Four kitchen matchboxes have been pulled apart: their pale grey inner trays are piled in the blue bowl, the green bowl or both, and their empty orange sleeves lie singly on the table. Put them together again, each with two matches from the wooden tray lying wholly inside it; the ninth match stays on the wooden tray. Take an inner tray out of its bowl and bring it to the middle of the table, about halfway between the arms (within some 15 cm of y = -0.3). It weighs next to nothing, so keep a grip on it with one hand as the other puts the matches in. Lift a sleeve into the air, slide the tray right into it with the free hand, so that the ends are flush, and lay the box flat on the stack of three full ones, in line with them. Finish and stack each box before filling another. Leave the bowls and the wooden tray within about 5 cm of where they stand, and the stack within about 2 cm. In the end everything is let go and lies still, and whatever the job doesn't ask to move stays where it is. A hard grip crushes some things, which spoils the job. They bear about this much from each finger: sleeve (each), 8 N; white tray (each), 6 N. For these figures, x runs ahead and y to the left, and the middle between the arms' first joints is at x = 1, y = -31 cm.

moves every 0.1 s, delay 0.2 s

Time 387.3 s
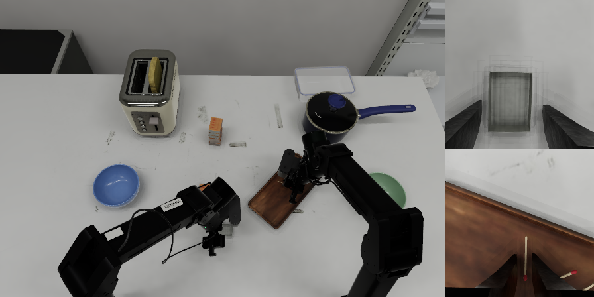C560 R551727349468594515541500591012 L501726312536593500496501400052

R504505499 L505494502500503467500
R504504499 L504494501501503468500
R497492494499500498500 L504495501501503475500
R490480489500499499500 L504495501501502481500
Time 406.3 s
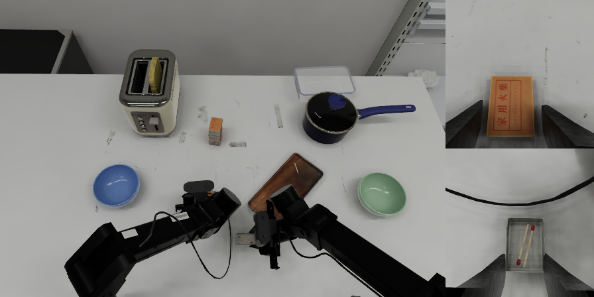C560 R522721304445583503506500600033 L491726341492569572600506506051

hold
L500500500500500500484
L500500500500500500484
L500500500500500500490
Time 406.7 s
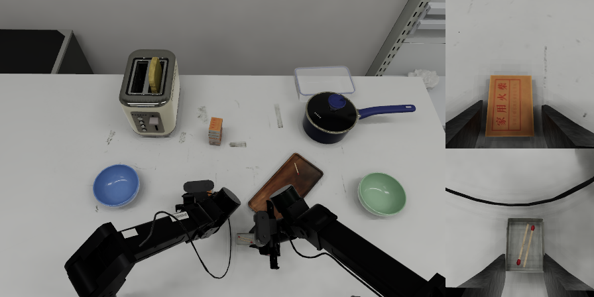C560 R522721304445583503506500600033 L491726341492569572600505506047

hold
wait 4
L500490499500504500500
L501480498500509500500
R500500503500498503500 L502478493500522501500
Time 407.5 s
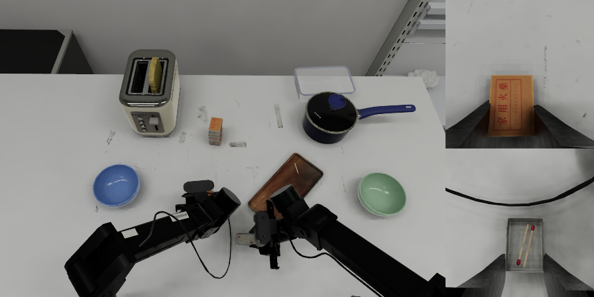C560 R522721304445583503506500600033 L491726341493569572600505506037

R499499505500497506500 L503484486500534502500
R498499508500494510500 L506490482500541502500
R498499510500492513500 L509490480501544501500
R498499511499491514500 L510493478501545501500
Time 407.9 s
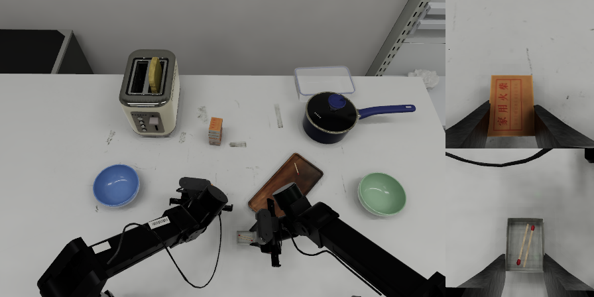C560 R522720306440580502504501600033 L491719338513570570597504478037

R498498510499491515500 L510494476501545501500
R497498510499491516500 L511496475502545501500
R497497511500491516500 L510497473501546500500
R497497511499491515500 L509498471501546500500
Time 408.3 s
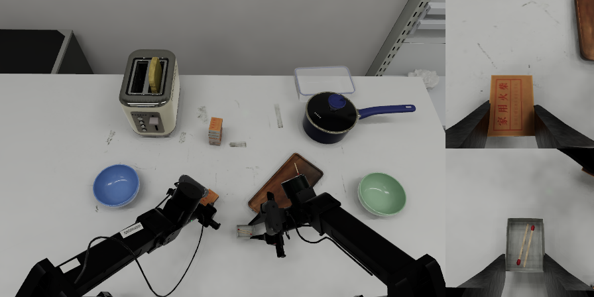C560 R521720310427568495495503600033 L493716331547570554573503432037

R497497510498491515500 L509497470501546500500
R497499507497492514500 L510495474501542499500
R496500505497492513500 L509496476501539499500
R494501503498494509500 L511496481500528499500
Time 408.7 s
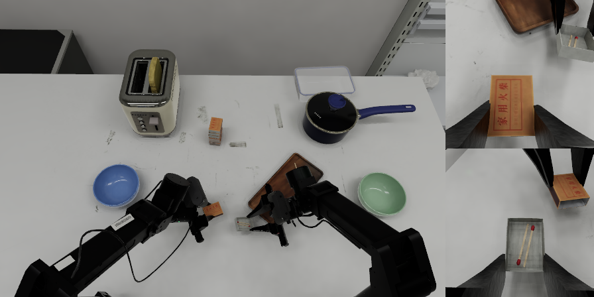C560 R520718315417553486485502599033 L495716322567570522529502404037

R493503501498497505500 L514497484500519499500
R495502499 L510497490500510499500
R497502499 L506497494500505498500
R499502498 L503497496499503498500
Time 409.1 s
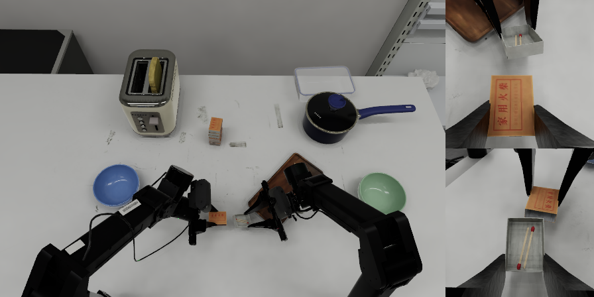C560 R518718317412544481479501598033 L498715317571571501499503400037

R499502498 L502497497
R499502498 L502497497
R499502498 L502496497
R500502498 L502497498
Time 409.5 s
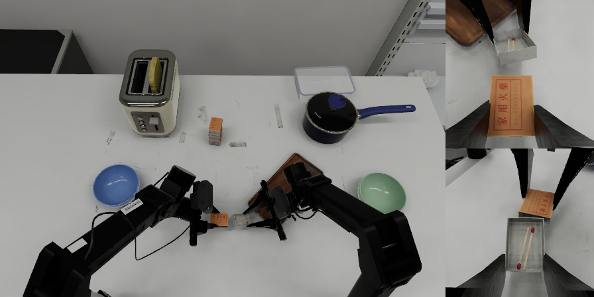C560 R518718317412544480479501598033 L499715317571571499496502400037

L501498499
hold
hold
hold
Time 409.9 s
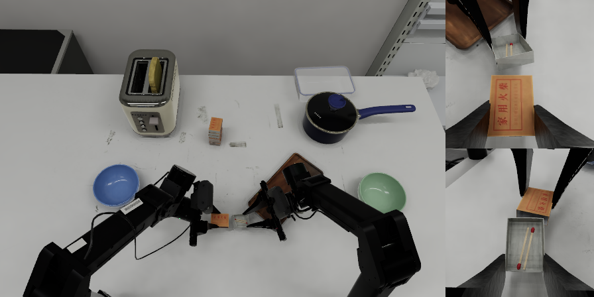C560 R518719317412544480479502598033 L500715316572570498495502400037

hold
R497502499
R494502500501501499500
R493502501
R493502502
R495502503
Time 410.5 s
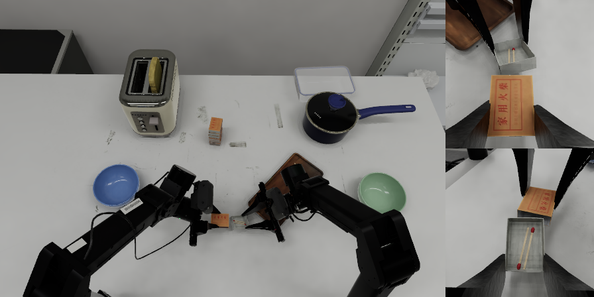C560 R516719316412544480479503598033 L500714316572570498495502400037

R496503503
R498503504501500497500
R499503504502500496500
R501501506504500490500
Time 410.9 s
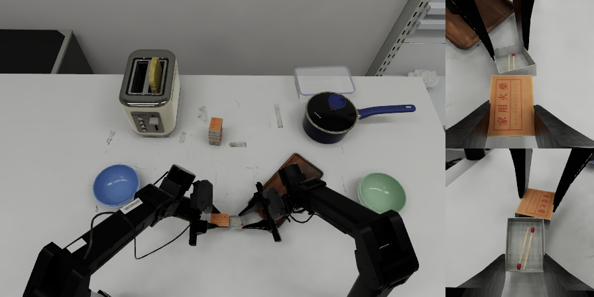C560 R514720316412544480479503598033 L499714316572570498495502400037

R501500507505500485500
R502498507506500481500 L502499499
R503496506506500481500 L502499498
R503494505507502481500 L502499498
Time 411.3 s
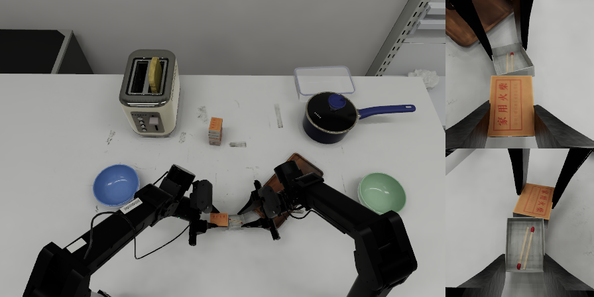C560 R514720318418554480479504598033 L499715317571570499496502400037

R502493504507503481500 L501500498
R501493503505505483500
R500494502504508486500
R499494501503510489500
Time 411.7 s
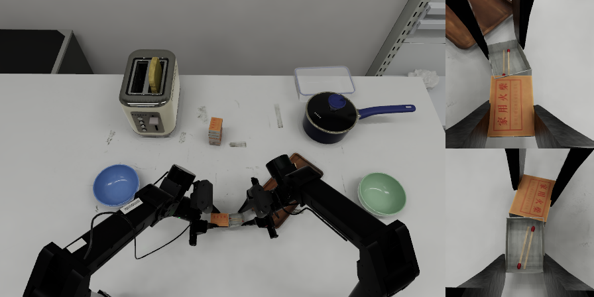C560 R515719318433573485480502598033 L499714316572570498495502400037

R498494500503511491500
R496495499502512494500
R496496499502512495500 L498501501
R496497499502511496500 L498502502
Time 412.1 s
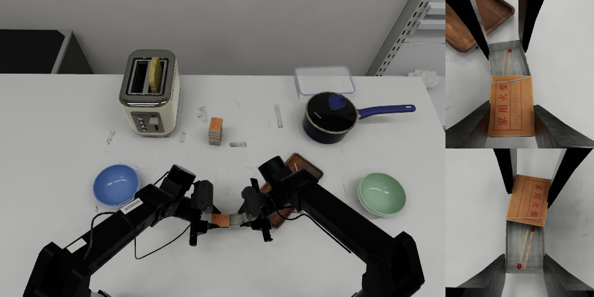C560 R515717317443582493491502600033 L500714316573569497495502400037

R496497499502509497500 L498502502
R498498500502506499500 L498501502
R498498502502503500500 L499501502
R499498502 L499501502
